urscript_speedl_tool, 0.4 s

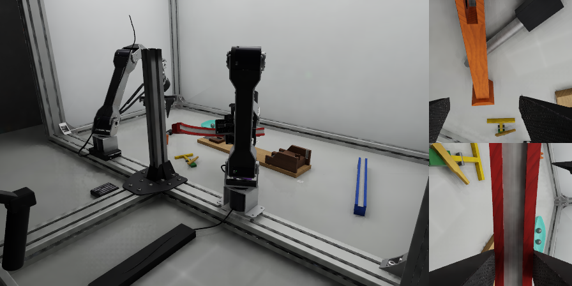R 38 374 1073, -34 46 82, -5 -88 47, 28. L -237 398 1366, 15 84 -52, 93 5 36, 62. Camera 500, 0 36 93, 100 0 0

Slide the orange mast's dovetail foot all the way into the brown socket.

speedl(in_tool([0.000, 0.000, 0.000, 0.00, 0.00, 0.00]), a=5) # right
rq_move(255) # right
speedl(in_tool([0.010, -0.009, -0.003, -0.01, 0.00, -0.04]), a=5) # left
rq_move(74) # left
